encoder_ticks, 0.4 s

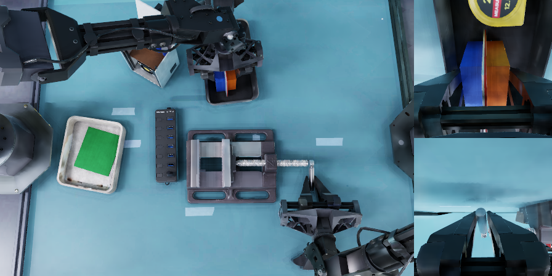R joints 42 31 25 -38 82 -25, -82 -196 24, 83 -2 -56, 2 100 -1, 10. L joints 19 37 -16 -1 67 -77, 163 -14 42, -1 -1 -100, 10 -99 1, 44. Camera -152 4 806, 22 3 -98, 0 -100 -3
2525,2398,2331,1619,2979,1759,10,2267,2466,1868,2035,2812,1177,44

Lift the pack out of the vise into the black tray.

2525,2398,2331,1619,2979,1759,0,2267,2467,1868,2035,2810,1177,55
